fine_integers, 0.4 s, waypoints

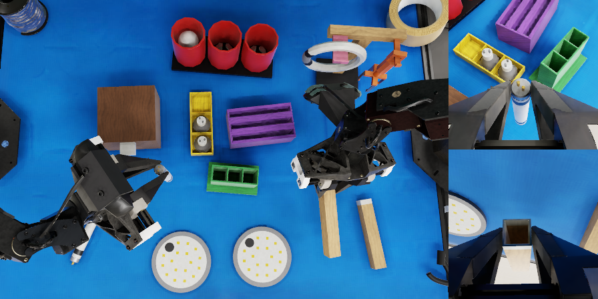R -95 -180 83, -40 10 -91, 14 -98 -16, 21. L -72 94 172, 47 -67 -57, -82 -57 0, 14. Camera -145 21 757, 17 -4 -98, -1 -100 4
-9519,-18033,8316,-29363,-2580,5955,2116,-7235,9411,17188,21775,-11374,11389,1412

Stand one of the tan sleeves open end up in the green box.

-6027,-10719,15486,-26063,-9464,-546,1652,-7232,9414,17189,21776,-11376,11384,0
